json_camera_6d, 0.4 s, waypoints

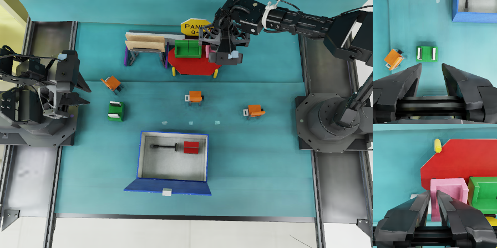R 113 -244 842, 0 23 97, -100 -3 1, 8. L -263 -74 673, 48 21 85, -2 97 -23, 27. Camera 869, 0 -22 -97
{"right": {"position": [0.113, -0.244, 0.842], "rotation": [-0.035, 0.972, -0.230, -0.999, -0.034, 0.008], "gripper": 0.008}, "left": {"position": [-0.263, -0.074, 0.673], "rotation": [0.877, -0.093, -0.471, -0.020, 0.973, -0.230], "gripper": 0.027}}

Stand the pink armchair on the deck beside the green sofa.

{"right": {"position": [0.113, -0.245, 0.846], "rotation": [-0.042, 0.971, -0.237, -0.999, -0.040, 0.013], "gripper": 0.000}, "left": {"position": [-0.264, -0.074, 0.673], "rotation": [0.877, -0.095, -0.471, -0.019, 0.973, -0.231], "gripper": 0.027}}
